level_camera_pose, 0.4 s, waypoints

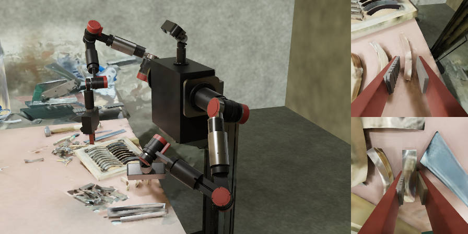R -400 798 1828, 1 100 1, 8 -1 100, 17. L -116 792 1459, -6 65 76, 100 -1 8, 25. Base. Head -9 49. Camera 814, 0 34 94, 100 0 0
R400699707501600501508499600017 L471698615494565576600499508025 B500500500 E500500

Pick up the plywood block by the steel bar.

R400693707500600501508499600000 L471692614494565576600499508025 E500499
